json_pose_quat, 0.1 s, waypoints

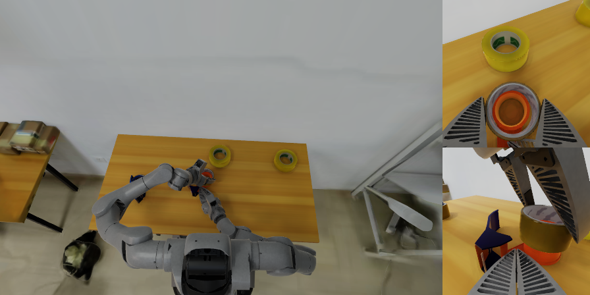R 420 73 18, 81 46 -37, 50 -87 0, 0. L 476 42 77, 44 -31 -84, -57 -82 0, 99. Camera -127 -32 1378, 52 0 -86, 1 -100 1
{"right": {"position": [0.420, 0.073, 0.018], "rotation": [0.144, -0.800, -0.214, -0.542], "gripper": 0.000}, "left": {"position": [0.476, 0.042, 0.077], "rotation": [0.084, 0.917, -0.285, 0.266], "gripper": 0.099}}

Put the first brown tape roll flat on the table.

{"right": {"position": [0.419, 0.072, 0.016], "rotation": [0.143, -0.802, -0.215, -0.539]}, "left": {"position": [0.480, 0.043, 0.107], "rotation": [0.083, 0.915, -0.287, 0.273], "gripper": 0.070}}
